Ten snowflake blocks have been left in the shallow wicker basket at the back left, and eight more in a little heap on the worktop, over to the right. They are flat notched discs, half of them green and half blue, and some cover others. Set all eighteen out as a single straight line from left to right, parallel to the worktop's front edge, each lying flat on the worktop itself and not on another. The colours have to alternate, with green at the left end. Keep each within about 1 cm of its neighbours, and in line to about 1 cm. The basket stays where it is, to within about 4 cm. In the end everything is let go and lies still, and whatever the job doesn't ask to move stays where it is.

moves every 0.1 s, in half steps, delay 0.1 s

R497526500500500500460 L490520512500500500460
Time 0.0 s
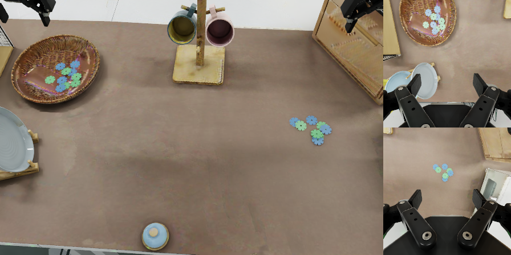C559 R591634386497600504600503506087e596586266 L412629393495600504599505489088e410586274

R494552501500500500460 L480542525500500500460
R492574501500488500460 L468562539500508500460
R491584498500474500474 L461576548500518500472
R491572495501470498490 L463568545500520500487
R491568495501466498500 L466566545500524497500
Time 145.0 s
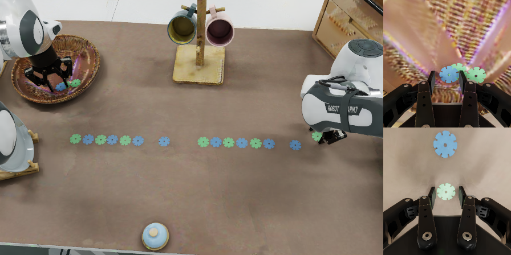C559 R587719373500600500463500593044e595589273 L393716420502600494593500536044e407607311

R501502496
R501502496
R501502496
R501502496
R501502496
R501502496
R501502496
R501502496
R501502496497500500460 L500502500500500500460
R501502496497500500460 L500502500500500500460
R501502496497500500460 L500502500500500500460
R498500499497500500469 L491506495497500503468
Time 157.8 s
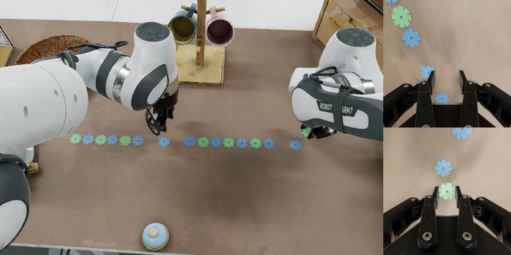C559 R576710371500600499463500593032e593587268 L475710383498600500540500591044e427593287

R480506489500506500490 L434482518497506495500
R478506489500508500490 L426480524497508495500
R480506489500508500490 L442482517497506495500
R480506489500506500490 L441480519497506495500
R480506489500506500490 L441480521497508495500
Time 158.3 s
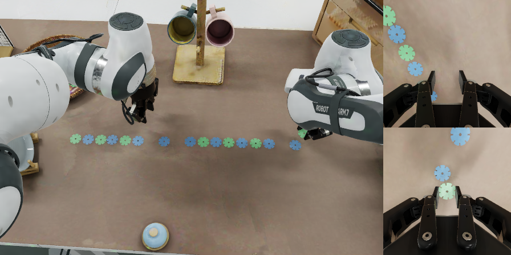C559 R574710370500600499464501593032e593587268 L462709389498600500542501591044e423593288

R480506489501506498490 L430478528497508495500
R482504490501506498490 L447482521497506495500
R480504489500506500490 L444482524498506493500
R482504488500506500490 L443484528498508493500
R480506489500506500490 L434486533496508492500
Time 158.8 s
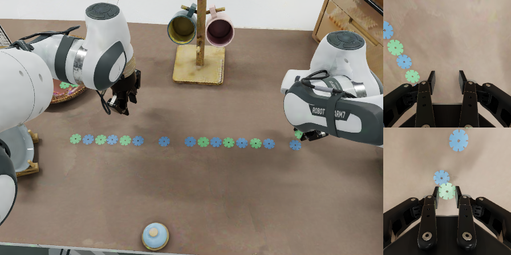C559 R572710370500600500465500594032e592587268 L449707395498600500544501590044e421593289

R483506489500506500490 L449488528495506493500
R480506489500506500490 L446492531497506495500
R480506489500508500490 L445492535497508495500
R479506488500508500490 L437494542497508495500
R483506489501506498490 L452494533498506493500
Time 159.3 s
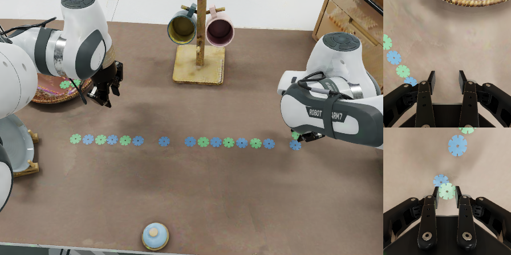C559 R570711369499600500466500594032e592587268 L436705401498600499545501589044e418594292

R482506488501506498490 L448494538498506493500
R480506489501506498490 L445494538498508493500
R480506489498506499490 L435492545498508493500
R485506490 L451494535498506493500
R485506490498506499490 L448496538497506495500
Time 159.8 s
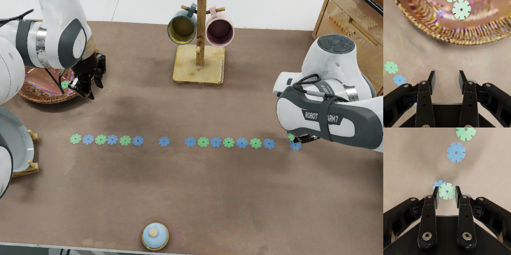C559 R567711369499600500466500594032e591587268 L424704407498600499546501589044e416595295

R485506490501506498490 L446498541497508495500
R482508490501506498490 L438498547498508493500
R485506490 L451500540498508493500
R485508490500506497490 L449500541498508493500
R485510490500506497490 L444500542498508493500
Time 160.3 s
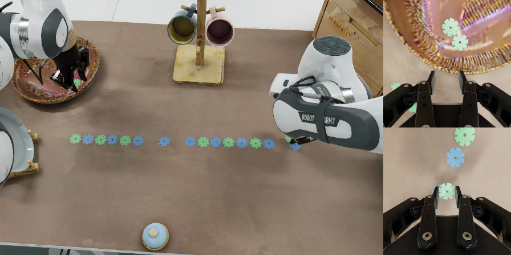C559 R565712368499600500467500594032e591587268 L410704414498600498548502588044e413599301

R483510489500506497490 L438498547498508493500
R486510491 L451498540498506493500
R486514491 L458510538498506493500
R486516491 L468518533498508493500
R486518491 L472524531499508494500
